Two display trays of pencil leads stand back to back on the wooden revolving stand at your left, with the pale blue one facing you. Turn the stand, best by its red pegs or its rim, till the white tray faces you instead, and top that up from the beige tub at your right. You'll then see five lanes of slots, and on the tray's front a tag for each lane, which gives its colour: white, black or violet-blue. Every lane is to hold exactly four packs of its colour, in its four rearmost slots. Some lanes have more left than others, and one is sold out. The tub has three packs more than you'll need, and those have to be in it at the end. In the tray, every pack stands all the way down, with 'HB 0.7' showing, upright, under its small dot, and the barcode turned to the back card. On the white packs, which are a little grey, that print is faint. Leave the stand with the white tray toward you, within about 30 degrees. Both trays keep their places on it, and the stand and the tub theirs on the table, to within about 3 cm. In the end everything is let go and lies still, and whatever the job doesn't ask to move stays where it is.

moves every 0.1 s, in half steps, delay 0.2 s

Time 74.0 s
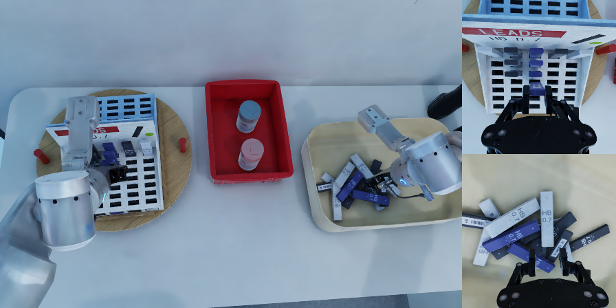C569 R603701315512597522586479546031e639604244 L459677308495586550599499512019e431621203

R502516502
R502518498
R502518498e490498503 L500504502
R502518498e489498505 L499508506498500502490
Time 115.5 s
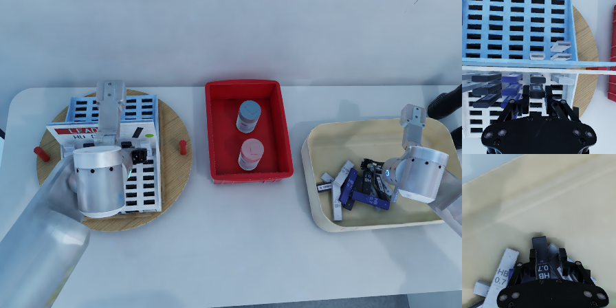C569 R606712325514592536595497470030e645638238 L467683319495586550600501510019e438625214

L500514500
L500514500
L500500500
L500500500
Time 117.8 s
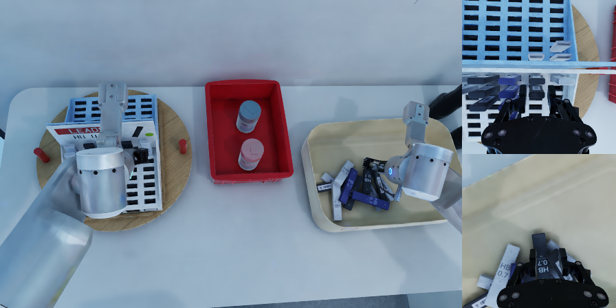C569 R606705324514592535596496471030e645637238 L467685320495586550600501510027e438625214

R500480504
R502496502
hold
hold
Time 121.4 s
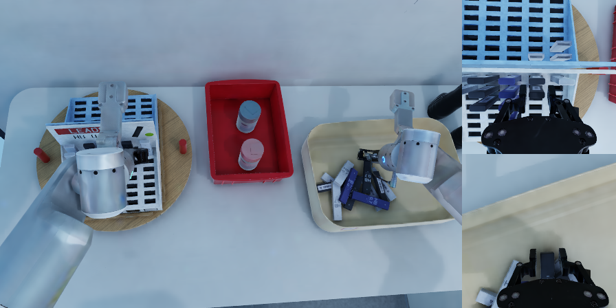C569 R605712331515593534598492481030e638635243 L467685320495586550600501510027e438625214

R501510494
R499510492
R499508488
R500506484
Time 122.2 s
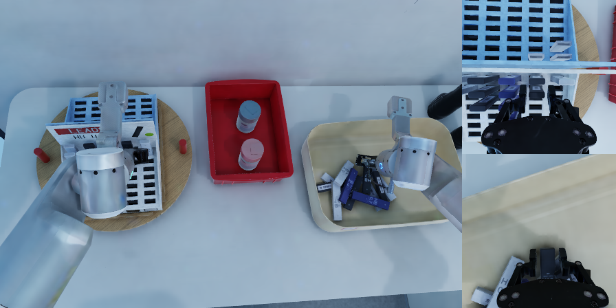C569 R605714328515593534598491481030e639636242 L467685320495586550600501510027e438625214

R499504492
R500504496
R500504498
hold
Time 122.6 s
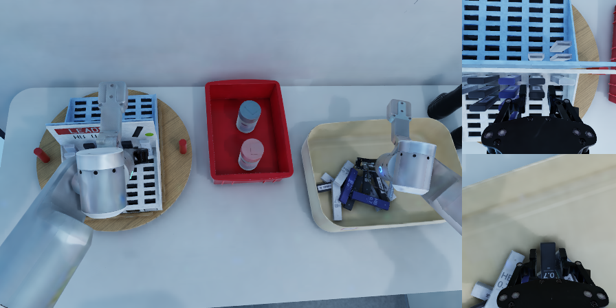C569 R604714327515593534598491481030e640636241 L467685320495586550600501510027e438625214

hold
hold
hold
hold
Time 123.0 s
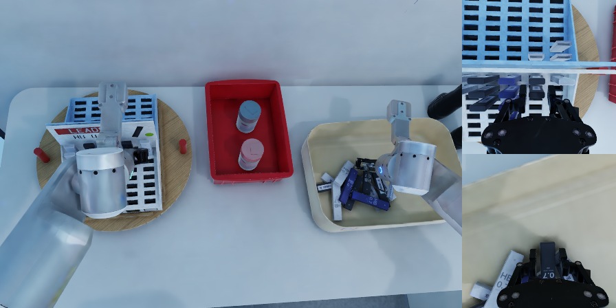C569 R604714327515593534598491481030e640637241 L467685320495586550600501510027e438625214

R500504500
R500508500
R502508500
R500504498
R500504498500500500480
R500504498500500500480
R500504498498500500487
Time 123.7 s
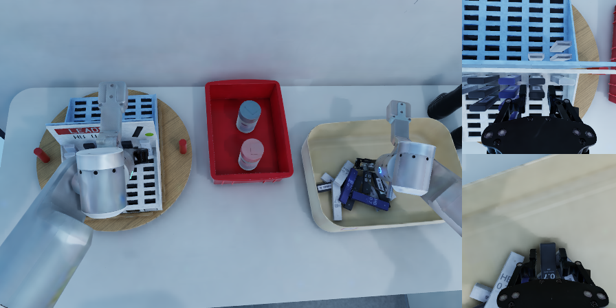C569 R604715327515593534598492480021e640637241 L467685320495586550600501510027e438625214

R500504498498498500492
R500502498500500500491
R500502498500500500491
R500504498
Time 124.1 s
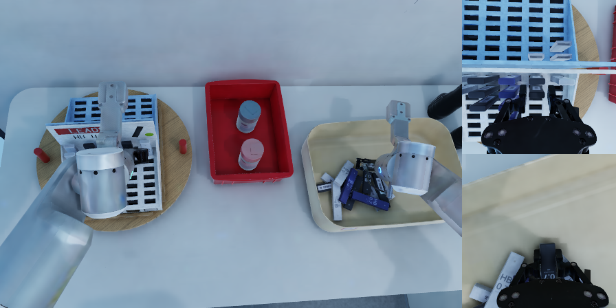C569 R604715327515593534598492481019e640637241 L467685320495586550600501510027e438625214

R500502498
R500502498
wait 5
R501474494 L501476488
R499446492 L503454476502500498500
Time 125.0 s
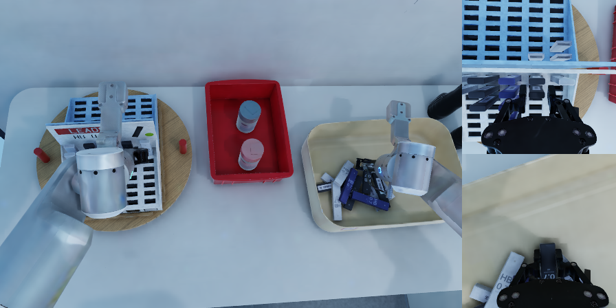C569 R604715326515593533598491481019e641636241 L467684319494586550600501510027e437625213

R492418499507504509490 L507440461511500493500
R486406502514506516490 L509444445515498492500
R486412500517510524490 L512454435515498490500
R484418498521512529490 L518462436516498486500
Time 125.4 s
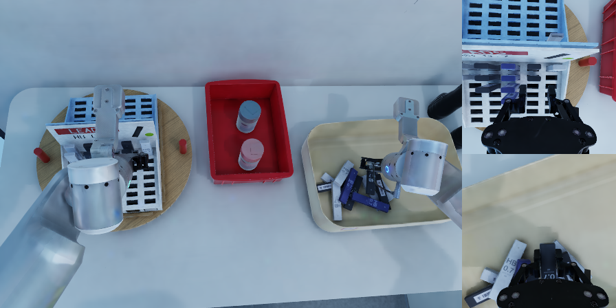C569 R603703324511593536598497478019e645634239 L468675312497583555599496511027e434623207

R492450501514508518490 L509478461509498491500
R487460494512508520490 L522488468510498487508
R477452491517512528490 L545488465515496480508
R471448488520514531490 L557496463513496475506
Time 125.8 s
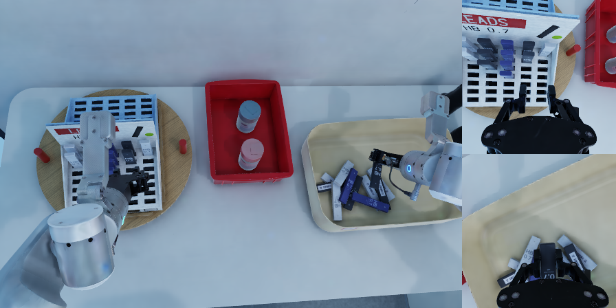C569 R599692324499589545595515472019e654632234 L472670303503578563598486512029e428621195

R466458482520512531490 L562502471511496473500
R457470475518512530490 L563508477511496473500
R455478474518514530490e519540462 L561510479509498473500
R449486472519512528490e510548465 L559514481509498475500
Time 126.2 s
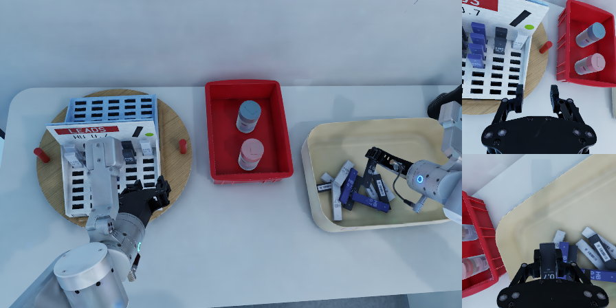C569 R592683321484580558585540467019e659635227 L484668298515569571593467513035e427621188

R448496467517510528490 L556512483509496477500
R450498468517510528490 L559514481507498477500
R451496470517510526490 L556512483507498477500
R453496470515510524490 L553512482507498479500
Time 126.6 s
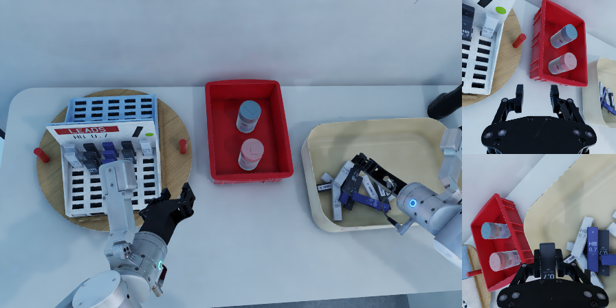C569 R581681316475567570572561467019e661642221 L496670295525560576586450512035e427623186

R453494472513510524490e491546477 L555512482507500479500
R453496472513508524490e487548478 L552510484509500479500
R453498472513508526490 L550510486509498479500
R457498475513510526490 L548512486507498479500
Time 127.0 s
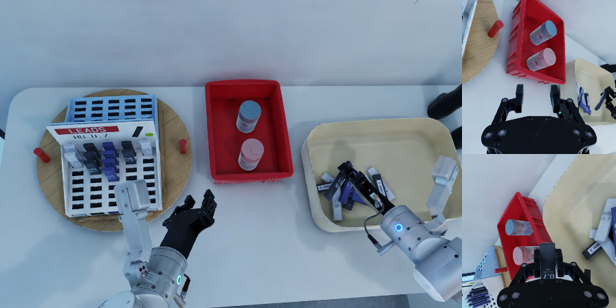C569 R572679311470554579558576470019e660650217 L505671293532550581576436510035e427625187

R457496475513510526490 L546512485507498477500
R459498475515508524490 L544510485507498477500
R462498477515508526490 L542510485507498475500
R466500480513510526490 L540508487509498475500
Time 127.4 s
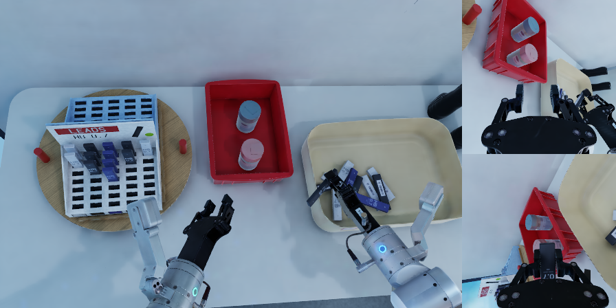C569 R565678307468539586541588476019e657658213 L514671291537539585565424507035e428629188

R468498480515512526490 L538512488509498475500
R468498482515512528490 L536512488509498473500
R470504482515510528490 L531512490509496473500
R476502485517512528490 L527512491507496473500
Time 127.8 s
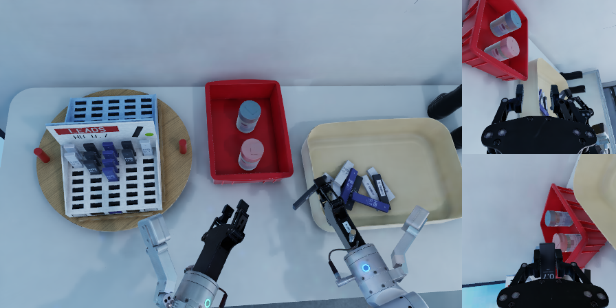C569 R557676303469520593519597486019e650668208 L522671289541522589547412500035e430635190

R480502485515514528490 L527512491507498475500
R487504492508508517490e462538461 L515510494504498486500
R489504495506506515490e463534459 L515510494504498486500
R493496495510510519490 L514504498506498485500
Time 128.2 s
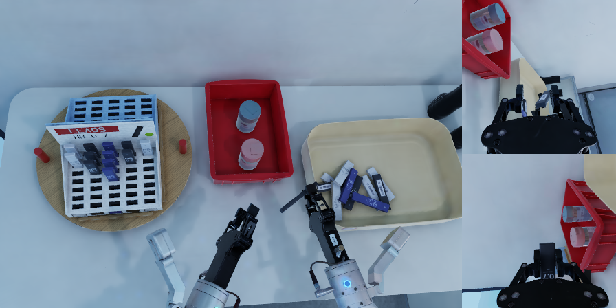C569 R553677301472508596504600493019e643675202 L525673288542512590535406497035e432641192

R491502493508508515490 L514508498503498488500
R493502495506506515490 L512504497503498488500
R492498497508508517490 L514502498506498485500e515534494
R494500497507506513490 L510504499503498488500e513530492
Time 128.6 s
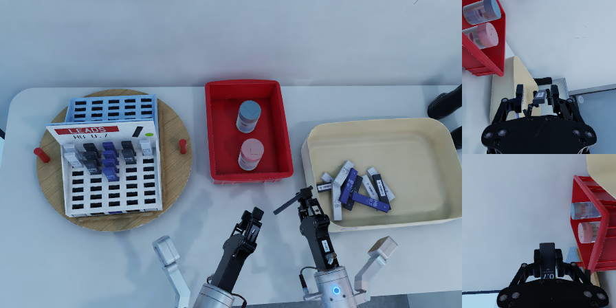C569 R552676300477498597493600501019e636680196 L528673287541505591526404493035e434645192

R494504497505506511490 L508508497501498490500
R494498497507506513490 L510502497503498488500
R494500499503504508490e470512478 L506504499503498492500
Re486506486
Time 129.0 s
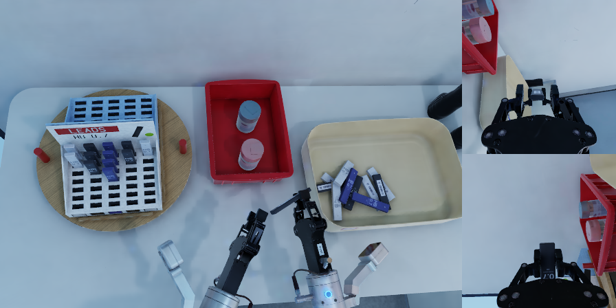C569 R550676299481491598483598506019e631683192 L530673287540499591518402490035e436650191

R504498502
R504498502
R504496502
R504496502
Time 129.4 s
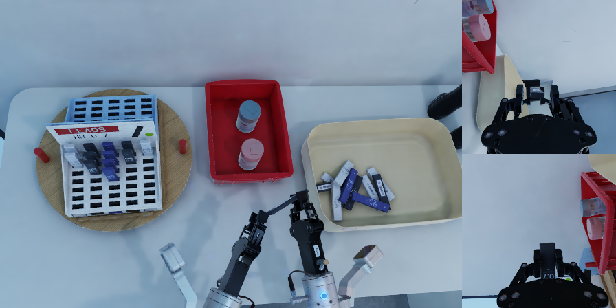C569 R550676299482491598482598506019e628684190 L530673287540498592517402490035e437651192

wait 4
L512500503502504502493
L521500507502506504493
L523502509501508506495
L514500504502506504500
L510500503
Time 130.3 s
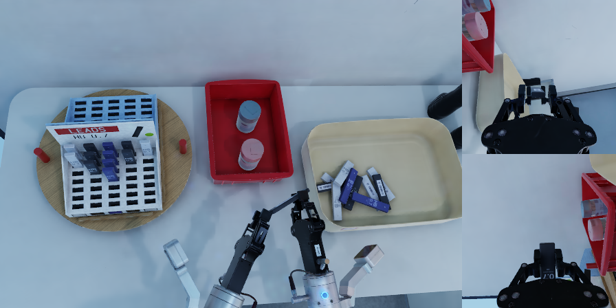C569 R550676299482490598482598506019e628684190 L533673288543498590519403488029e438652193

L514502504502504502500
L518502504502506504500
L515502506502506504500
L514500504502506502500
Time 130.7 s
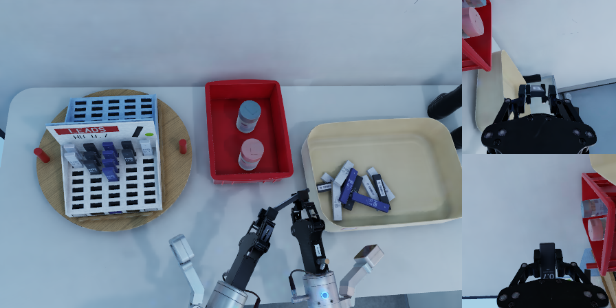C569 R550676299482490598482598506019e628684190 L535674288545498589521403487029e438652194

L508500503
L504500500
L504500500500500500480
L504500498500500500480
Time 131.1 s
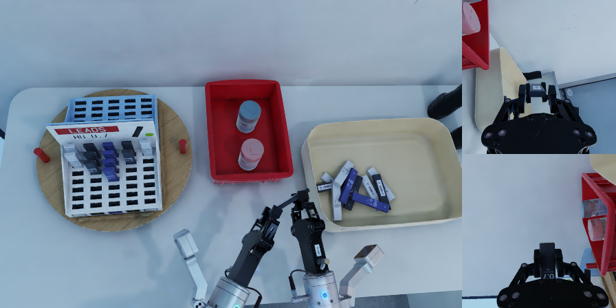C569 R550676299482490598482598506019e628684190 L537674289547497588522403486029e439652195

L502500498500500500487
L500500498500500500491
L500500498500500500491
L502500498500500500491
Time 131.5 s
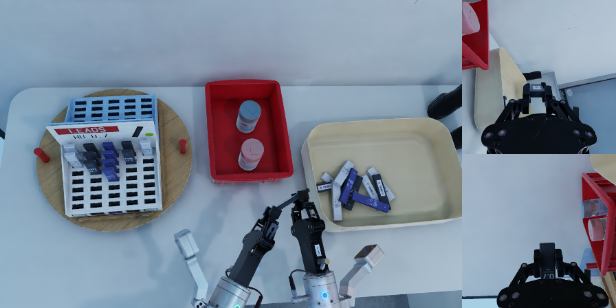C569 R550676299482490598482598506019e628684190 L537674289547497588522403485019e439653196

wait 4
R500500500500500500514
R500500500500500500513
R500500500500500500510
hold
hold
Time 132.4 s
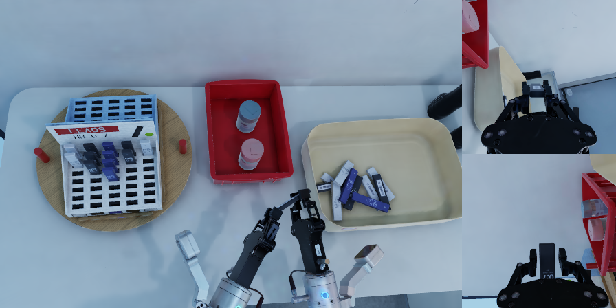C569 R550676299482490598482598506031e629684190 L537674289547497588521403486019e439652195

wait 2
R504504470 L473498489500500502490
R509506441 L449494476500500504490
R506510450 L458498481
R519512462499494492500 L456500497492500517490
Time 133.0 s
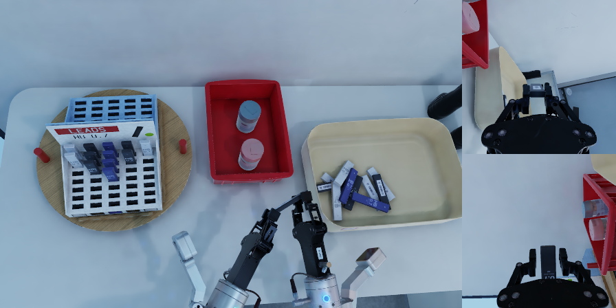C569 R551675294482490598482598507031e631684187 L533673287547498588522404485019e437649193

R535508460500490482500e564478469 L443498507486504529490
R548510474499486472500e585464482 L427486517489502537490
R553510494498484468500 L429484522489500537490
R557502511500484466500 L433482520490502535490
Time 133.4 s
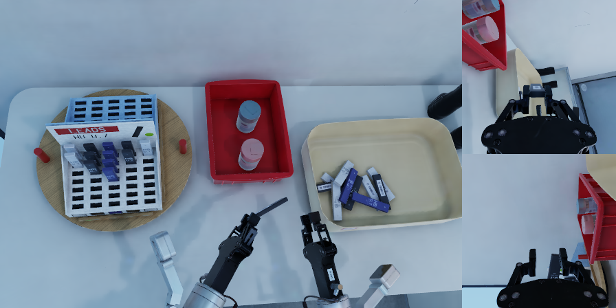C569 R558678287473494596496600505031e644678183 L522674287548517586542409494019e430637187

R557496515502484466500 L433484520490502535490
R557496515500484466500 L431484520487502537490
R557500515500484466500 L433484520487502537490
R554498517500482466500 L433480522490502535490
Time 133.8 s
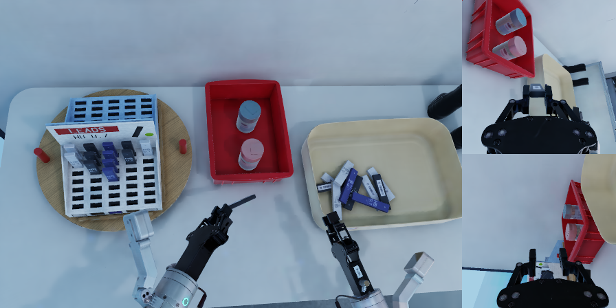C569 R567679289463502593516599505031e658668185 L511674290544535582561421501019e427628183

R556500517500484466500 L433484524490502535490
R556496517502484466515 L433484524490502535490
R555500515500484466515 L437484523490502533490
R555500515500486468510 L441484521490502531490
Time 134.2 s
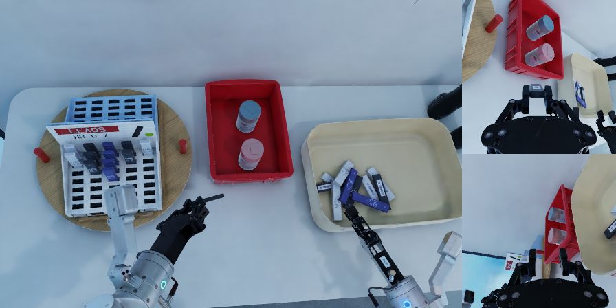C569 R579680293452514587541591508040e671651187 L496673293533556576581442507019e426623182

R553498514500486470500e529440497 L443486521490502531490
R548500516500486470500 L447486520490502529490
R551504514500486470500 L449486520491502527490
R547502514501488472500 L453486519493502525490
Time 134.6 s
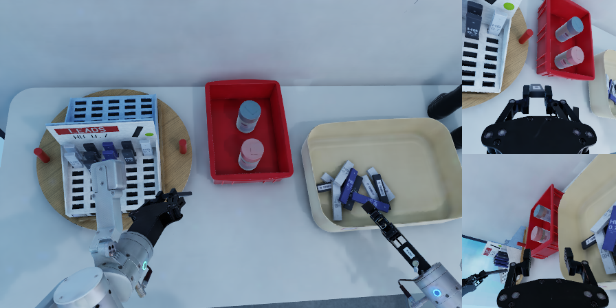C569 R588680295447525581558580513045e677639187 L485672296521569570592463509019e426622185

R546500516501488474500 L456488517493500525490
R541500513499486474500 L458490517491502525490
R543500513501488472500 L461492520491502523490
R539498513501488472500 L467494524492502519490
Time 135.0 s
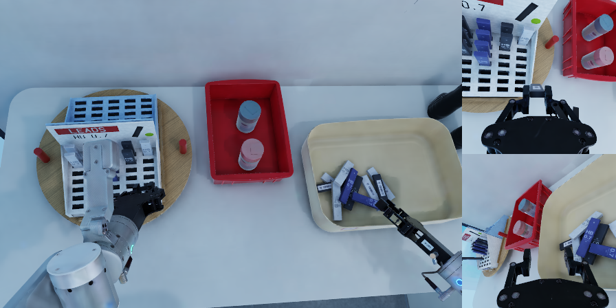C569 R596681296445535576569570518045e680632187 L477671298509576565597479510019e427623189

R537502511499486472500 L473500525490502515490
R535500512502486470500 L479504528491500511490
R533500510502486470500 L484508528493500509490
R529500510500486470500 L490510529493502507490
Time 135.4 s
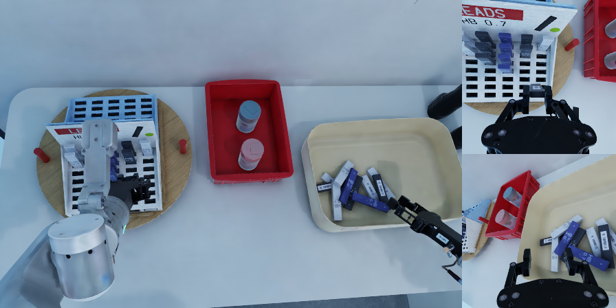C569 R603682298446546570580554526045e681627188 L470671303501580559599492510019e429623196

R529502510500484468500 L493510527491502505490
R523500509502484468500 L493510525494500503490
R517500506502484470500 L495510526494500503490
R507498505500492482500 L498506514
